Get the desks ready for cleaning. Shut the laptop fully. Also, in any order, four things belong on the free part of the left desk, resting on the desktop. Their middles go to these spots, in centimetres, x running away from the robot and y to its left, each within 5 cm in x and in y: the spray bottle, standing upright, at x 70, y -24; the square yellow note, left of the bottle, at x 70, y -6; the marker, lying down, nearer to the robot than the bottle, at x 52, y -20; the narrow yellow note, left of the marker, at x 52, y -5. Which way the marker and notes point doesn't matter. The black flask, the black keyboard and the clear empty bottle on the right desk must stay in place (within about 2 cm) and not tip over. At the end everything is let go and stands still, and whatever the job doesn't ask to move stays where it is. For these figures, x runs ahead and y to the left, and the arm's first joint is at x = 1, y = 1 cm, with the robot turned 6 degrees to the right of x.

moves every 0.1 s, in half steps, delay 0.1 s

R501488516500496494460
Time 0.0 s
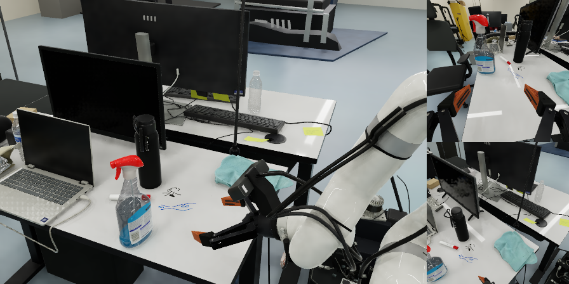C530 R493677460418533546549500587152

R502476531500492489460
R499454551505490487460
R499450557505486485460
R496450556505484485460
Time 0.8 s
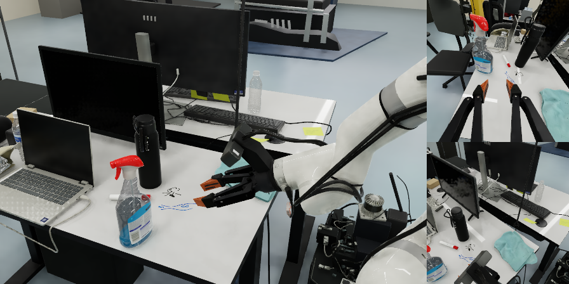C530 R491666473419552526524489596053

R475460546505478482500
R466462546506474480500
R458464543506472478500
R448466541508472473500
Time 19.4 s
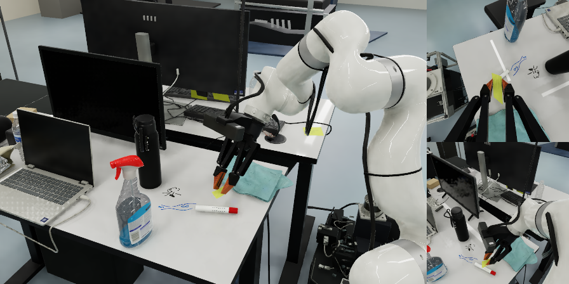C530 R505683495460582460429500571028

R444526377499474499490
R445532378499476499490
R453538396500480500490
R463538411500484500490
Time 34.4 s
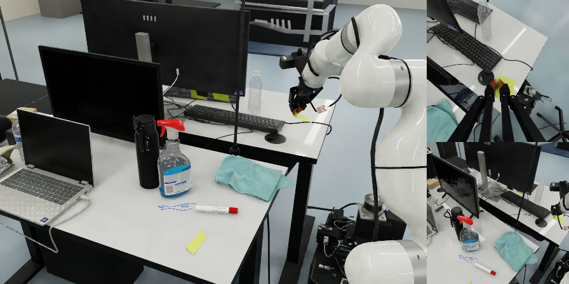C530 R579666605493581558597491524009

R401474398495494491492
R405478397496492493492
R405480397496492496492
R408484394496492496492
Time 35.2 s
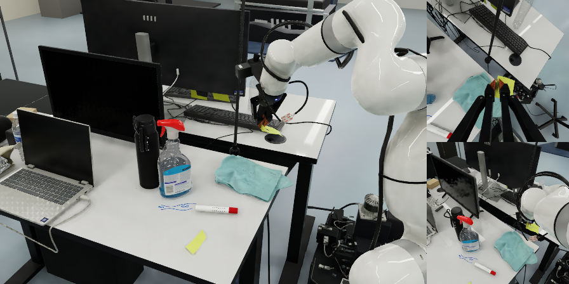C530 R541660563495584553593485533009

R411494392500488500492
R409498390501488501492
R409500393501486501492
R409502393503484503492
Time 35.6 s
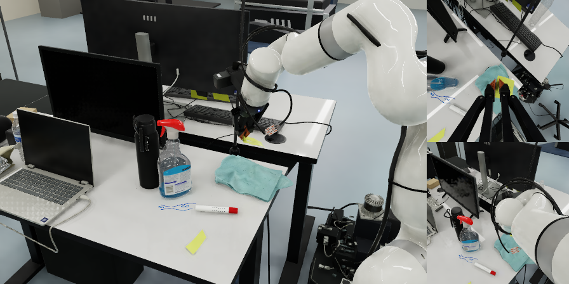C530 R521660539489584553590485541009

R408504394504484504492
R405508394503482506492
R405510397501482507492
R402512403503480509492
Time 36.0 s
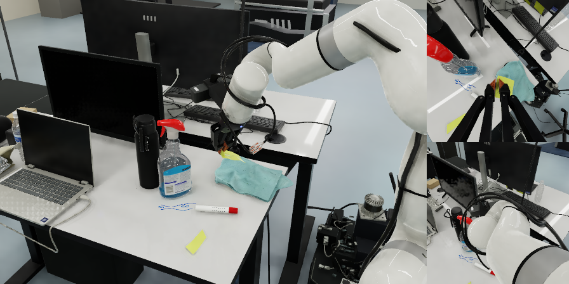C530 R502662518480583553585488551009

R398516404504478510492
R396522408503476511492
R393526414503474511492
R389534424501474513492
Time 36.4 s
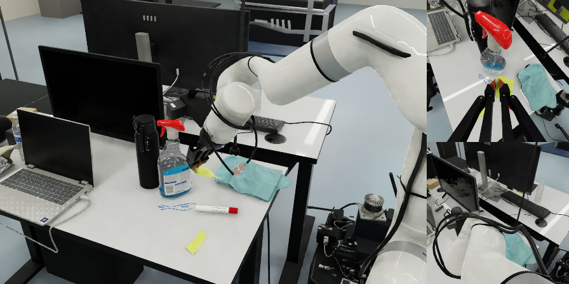C530 R481665500465579551576493564009

R384542431500472514492
R398546448500476511492
R409548459500480508492
R429548468498486504492
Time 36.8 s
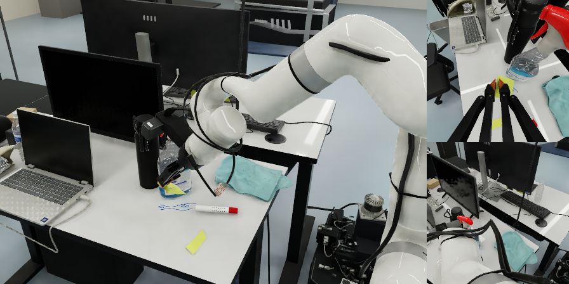C530 R460674489450575544565498576009

R446546472497492503492
R455544473
R460548472
R463548472
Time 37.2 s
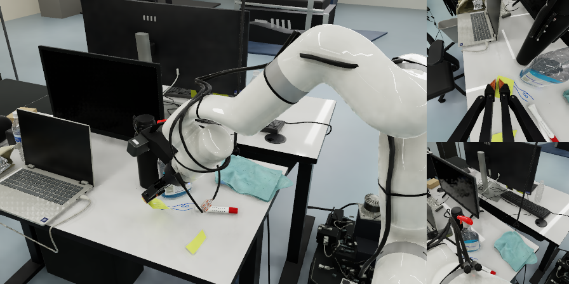C530 R451684483448575541562500578009

R463546472
R463546472
R461546474
R468540478
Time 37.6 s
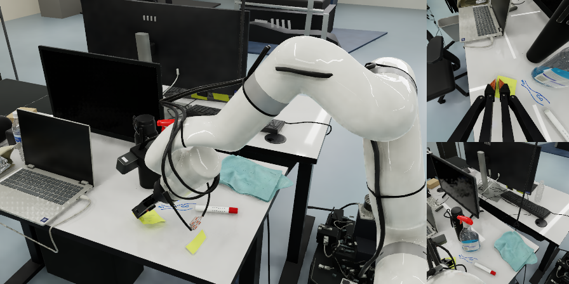C530 R445692478448575541562500578009

R472530482
R483514491
R492502497
R494496500
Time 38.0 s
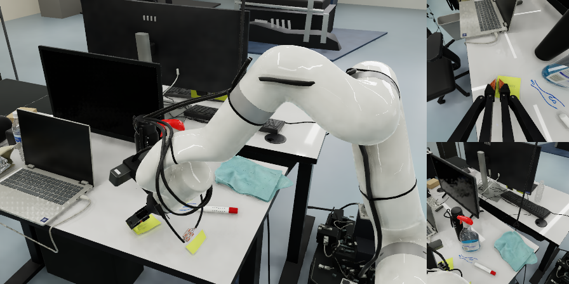C530 R441698475448575541562500579009

R494496500
R494496500
R497496500
hold
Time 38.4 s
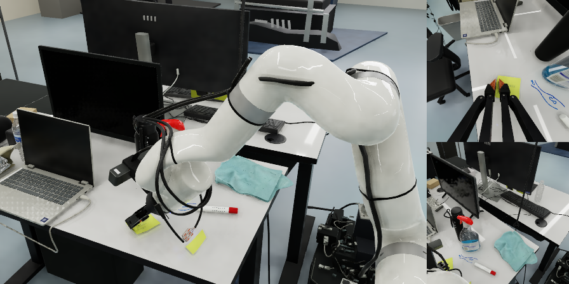C530 R441697475448575541562500579009

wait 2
R500492500501500501540
R500484500501500501540
R489464505501500501540
R477446511501500501540
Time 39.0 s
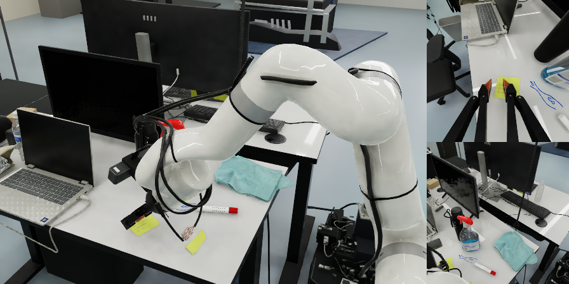C530 R440695476448575542562500578049

R450420526506500506540
R431406538507500507530
R420402549507502510513
R414402557507502510500
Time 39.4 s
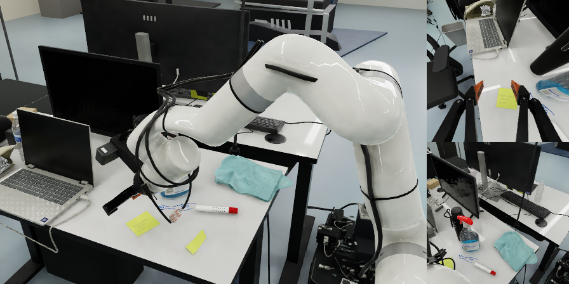C530 R428678482445571544562499578090

R418406567505502509500
R416404571505502509500
R422404577505502511500
R426404582504504513500
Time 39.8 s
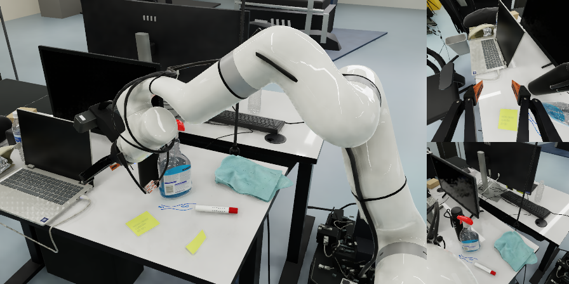C530 R412659495441566547563500578090

R435410592502504514500
R439412599502502514500
R452430612499502520500
R462446619498502524500
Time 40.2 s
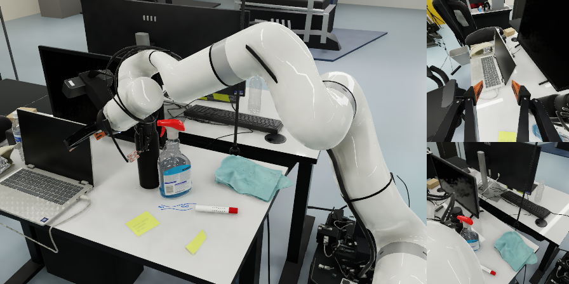C530 R400643513435559548563507577090

R469488610498502518500
R465518594498500516500
R453540564498500510500
R444546545
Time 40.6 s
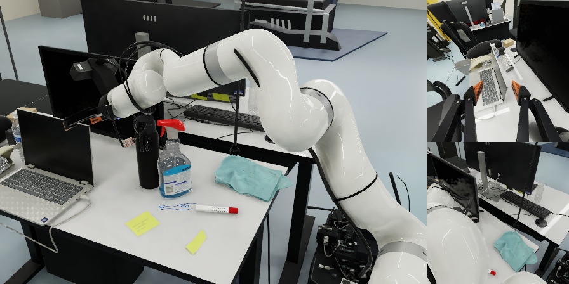C530 R392644531429552548563515576090

R448534524
R460524516
R480508508
R491504503
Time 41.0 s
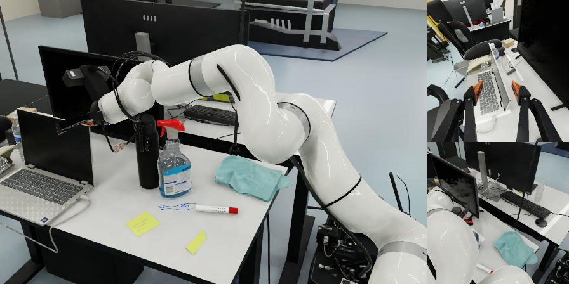C530 R385649535429552548563515576090

R500500500
hold
hold
hold
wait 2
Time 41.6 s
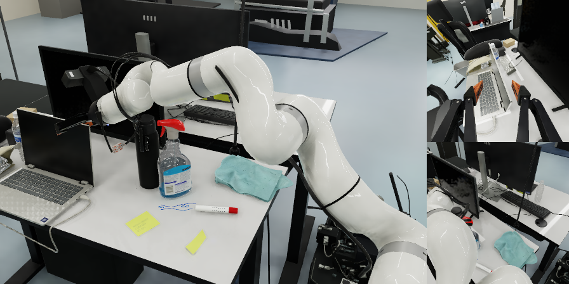C530 R384649535429552548563515576090

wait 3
R492498483499498499500
R485496464500494497500
R475494436500490494500
R468494417497486491500
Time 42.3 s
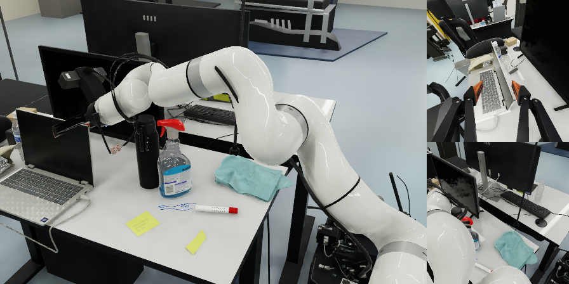C530 R382649528429554545560514579091

R463504406496482490500
R464510410496482490500
R464524410497484489500
R463534411497486489500
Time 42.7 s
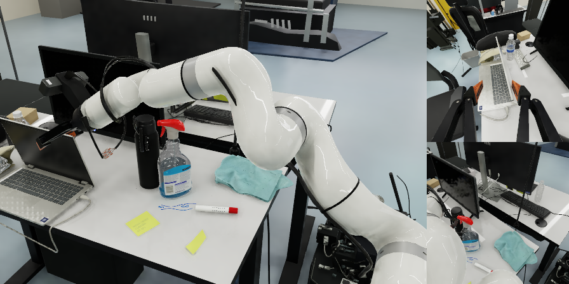C530 R376651512428559536552512584091

R464550416496488490500
R467558421496490493500
R471570429494492494500
R475580433493494493500
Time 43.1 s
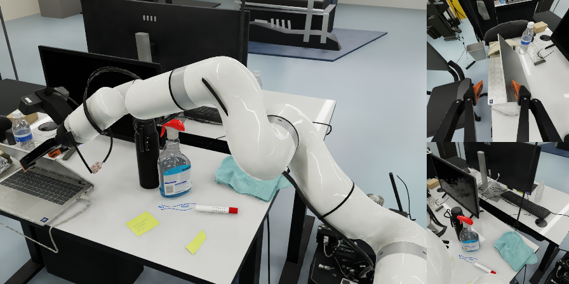C530 R368661494429565528546512588091

R479592446493496493500
R481598451493498493500
R485596467493502496500
R489592474493504498500
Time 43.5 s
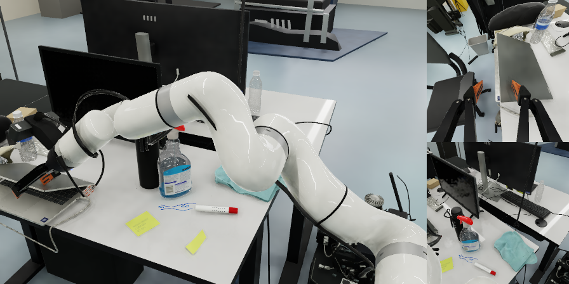C530 R364678485431568524545514588091

R495576486493504498500
R497562491494504497500
R497542497
R497530497497502500500
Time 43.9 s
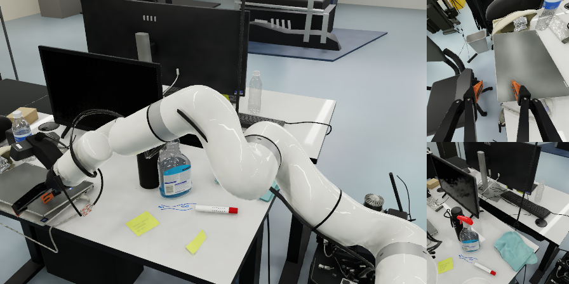C530 R364690483432570524548517586091

R499526499
R500530500
R503522500
R503512500
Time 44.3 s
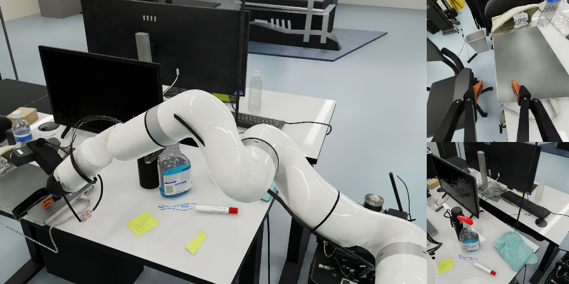C530 R363693483432569524548518586091

R503510500
R503510500
R503510500
R503510500
R503510500
R504510499
R504510499
R504510499
R503510500
R503510500
R504510499
R507502499
R509494497
R516466496
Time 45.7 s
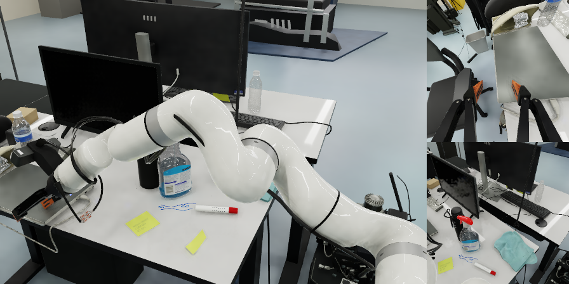C530 R363693483432569524548518586091

R520438495
R519410493
R521406493
R517424495
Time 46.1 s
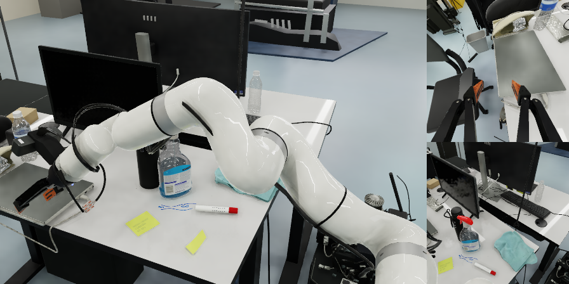C530 R368680481433570523549518586091

R511442497
R507472499
R500486500
R499496501
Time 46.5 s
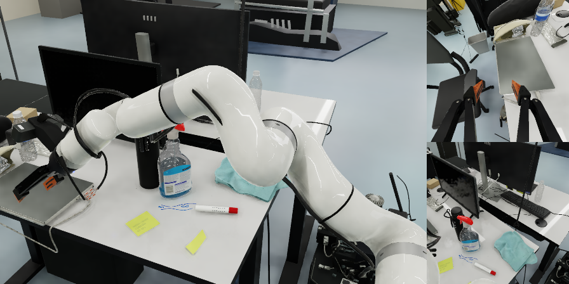C530 R370674481433570524549518586091

R499496501
R499494501
R499494501
R499496501
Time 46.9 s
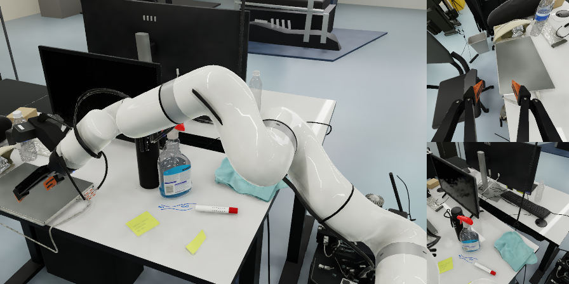C530 R370674480433570524548518586091

R499496501
hold
hold
hold
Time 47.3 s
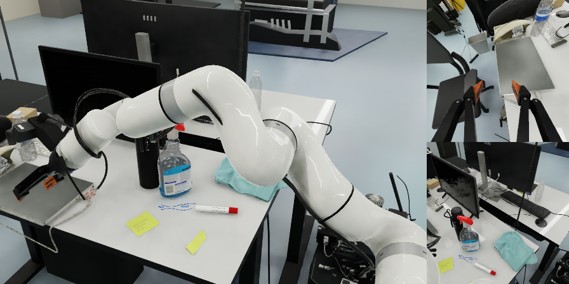C530 R370674481433570524548518586091

hold
hold
hold
hold
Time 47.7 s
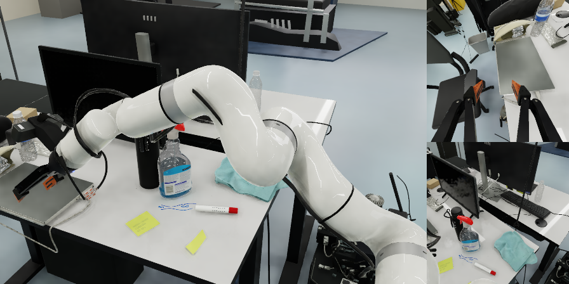C530 R370674481433570524548518586091

done
